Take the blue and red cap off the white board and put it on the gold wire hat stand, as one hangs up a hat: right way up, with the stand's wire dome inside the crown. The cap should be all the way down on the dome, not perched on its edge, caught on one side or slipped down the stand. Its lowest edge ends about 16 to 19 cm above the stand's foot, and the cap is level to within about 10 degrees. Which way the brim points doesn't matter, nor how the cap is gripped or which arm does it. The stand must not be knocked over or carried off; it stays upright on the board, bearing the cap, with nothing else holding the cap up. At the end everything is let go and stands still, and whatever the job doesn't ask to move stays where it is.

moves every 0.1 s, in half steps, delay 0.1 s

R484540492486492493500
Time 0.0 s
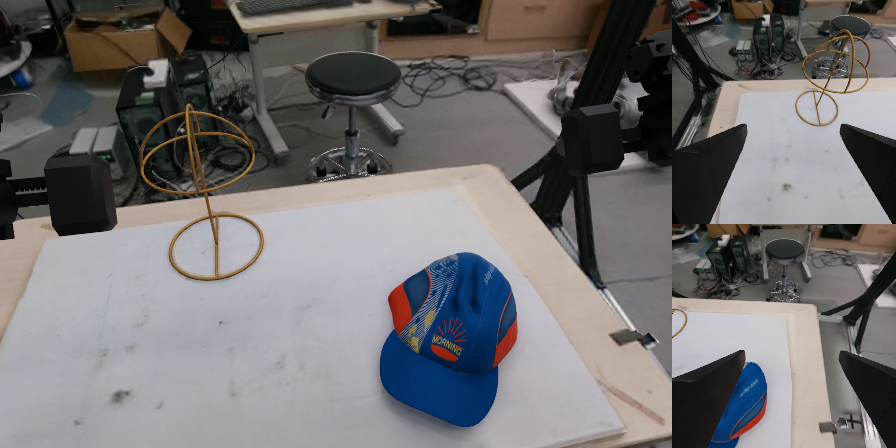C543 R572571362481563575597499525087 L426572333486563576598500518086

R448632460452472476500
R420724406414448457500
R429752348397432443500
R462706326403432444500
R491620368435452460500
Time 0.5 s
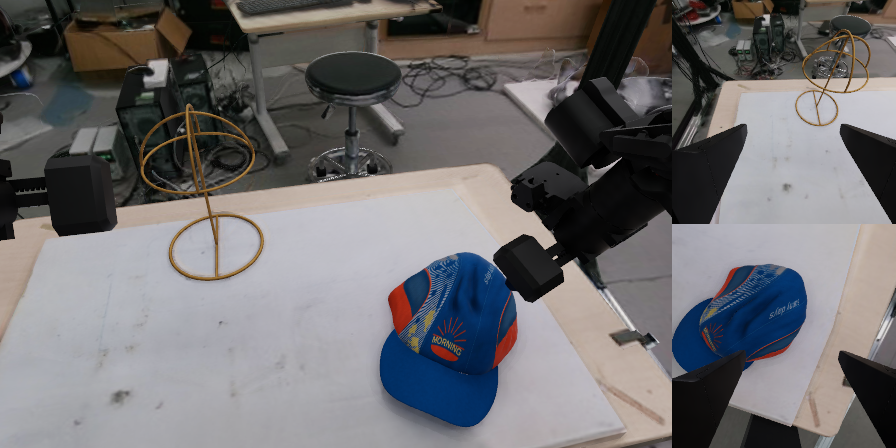C543 R559612340489597521579496561086 L426573333486564576598500518086

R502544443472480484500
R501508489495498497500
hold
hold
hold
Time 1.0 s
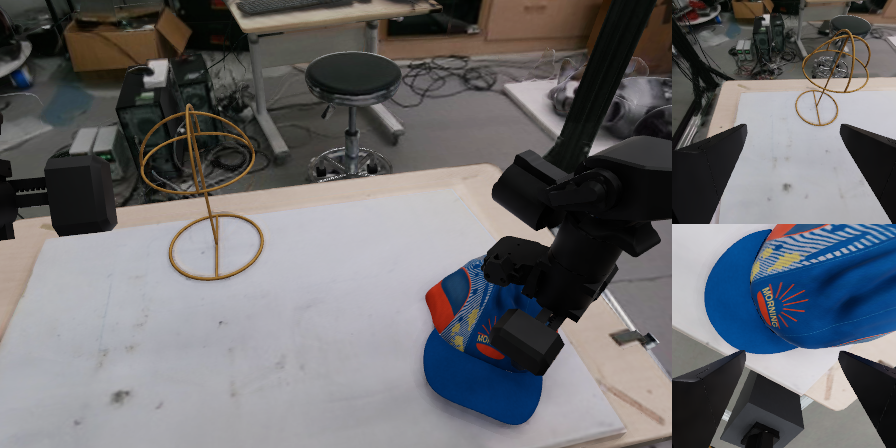C543 R559622328499600500569501572086 L426573333486564576598500518086

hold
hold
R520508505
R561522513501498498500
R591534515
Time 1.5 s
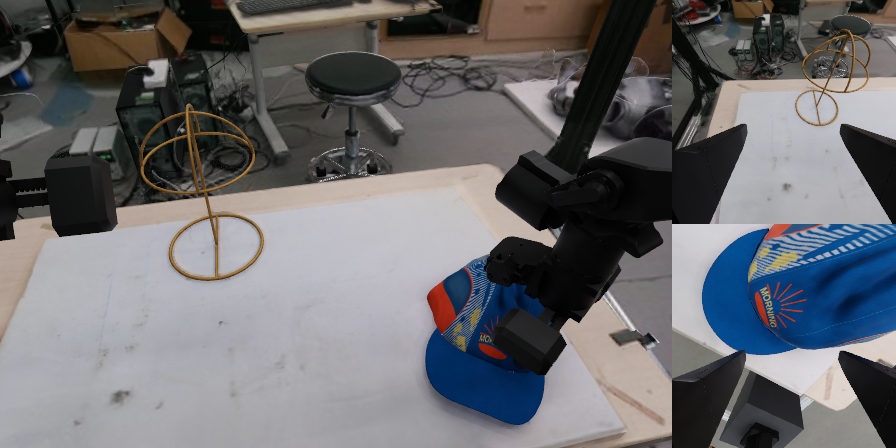C543 R564624329499600500570501571086 L426573333486564576598500518086

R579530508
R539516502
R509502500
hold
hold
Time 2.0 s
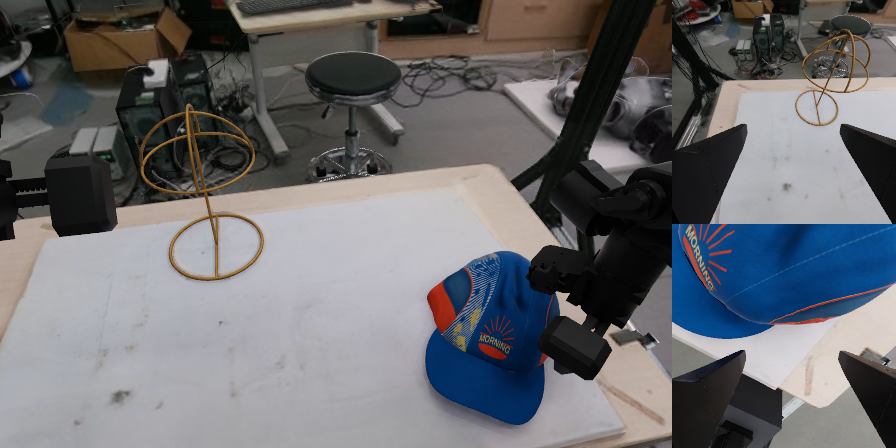C543 R574627330499600500569500572086 L426573333486564576598500518086

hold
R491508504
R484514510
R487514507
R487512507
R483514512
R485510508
